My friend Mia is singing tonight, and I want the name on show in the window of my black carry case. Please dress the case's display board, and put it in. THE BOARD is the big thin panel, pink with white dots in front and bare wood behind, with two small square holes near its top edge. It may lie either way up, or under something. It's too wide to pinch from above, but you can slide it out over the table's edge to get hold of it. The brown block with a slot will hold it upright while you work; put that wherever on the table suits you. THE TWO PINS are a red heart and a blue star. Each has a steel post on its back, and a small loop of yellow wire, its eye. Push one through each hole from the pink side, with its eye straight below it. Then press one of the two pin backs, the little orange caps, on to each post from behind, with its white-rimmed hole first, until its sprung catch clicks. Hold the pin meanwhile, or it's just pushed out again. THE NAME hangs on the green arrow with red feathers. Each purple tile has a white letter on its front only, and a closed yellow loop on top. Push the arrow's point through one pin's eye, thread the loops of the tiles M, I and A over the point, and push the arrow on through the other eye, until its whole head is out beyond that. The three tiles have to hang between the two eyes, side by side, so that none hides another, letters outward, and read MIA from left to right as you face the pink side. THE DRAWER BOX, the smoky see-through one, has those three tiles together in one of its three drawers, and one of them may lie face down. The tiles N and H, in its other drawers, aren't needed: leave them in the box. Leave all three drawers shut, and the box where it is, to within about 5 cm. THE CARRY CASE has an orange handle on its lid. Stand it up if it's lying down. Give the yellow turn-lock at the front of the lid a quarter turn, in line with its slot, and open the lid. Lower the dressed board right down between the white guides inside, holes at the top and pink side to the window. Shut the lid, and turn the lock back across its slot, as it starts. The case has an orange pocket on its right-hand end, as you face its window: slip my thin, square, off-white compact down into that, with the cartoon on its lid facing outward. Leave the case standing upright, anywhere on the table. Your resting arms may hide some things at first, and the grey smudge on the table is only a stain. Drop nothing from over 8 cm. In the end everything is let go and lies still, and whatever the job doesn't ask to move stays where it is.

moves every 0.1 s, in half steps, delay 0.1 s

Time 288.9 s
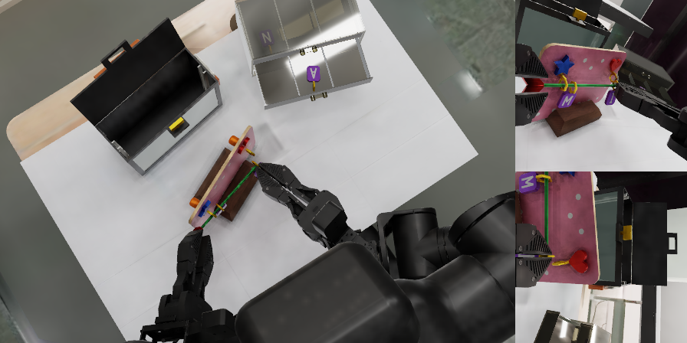C582 R500811298429535561565500576003e618748267 L474810267509545589551574457018e409726171

R492498489
R491498487
R491498487
R484498478
R476498472
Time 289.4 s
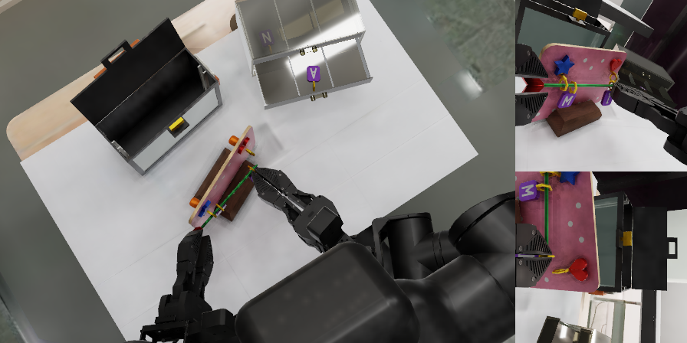C582 R498811295429535561565500576003e616750266 L474810267509545589551574457018e409726171

R472500466
R474500467
R484500478
R487500482
R488500483
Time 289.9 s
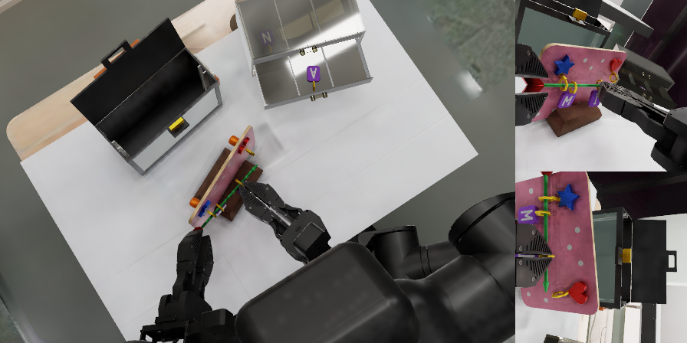C582 R493811289429535561565501576003e613753262 L474810267509545589551574457018e409726171

R487500482
R488500485
R492500489
R494500490
R492500489
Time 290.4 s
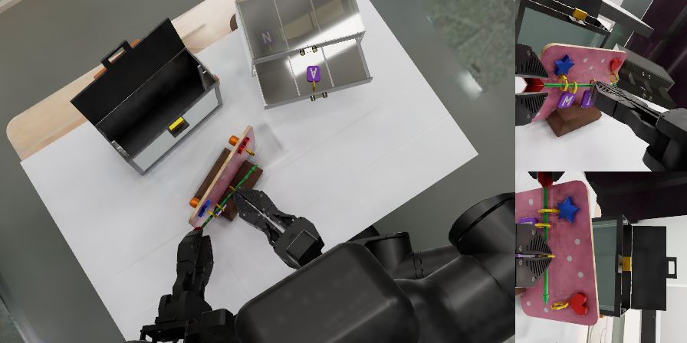C582 R490811286428535561565501576003e611754260 L474810267509545589551574457018e409726171

R489500486
R493500487e498502486
R496500494e502500487
hold
hold
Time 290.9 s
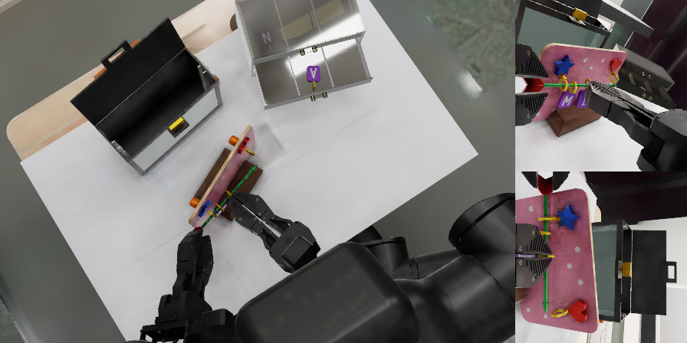C582 R488811284428535561565501576003e610755258 L474810267509545589551574457018e409726171

hold
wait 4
R500500500499498502514
R500500500499498502507
R504502502
R504502502
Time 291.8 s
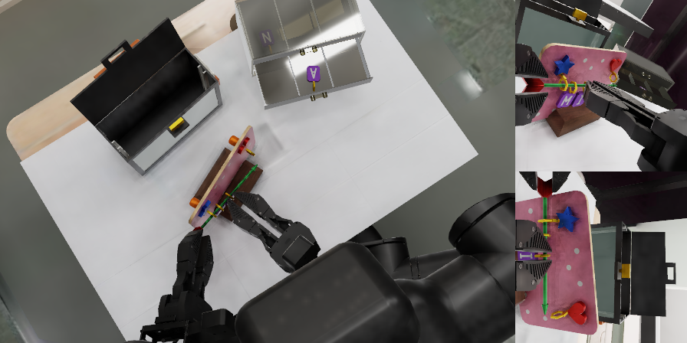C582 R488811284428534560564501577010e610755258 L474810267509545589551574457018e409726171

R504502502
hold
R520496488
R538492474
R542490474500494496520
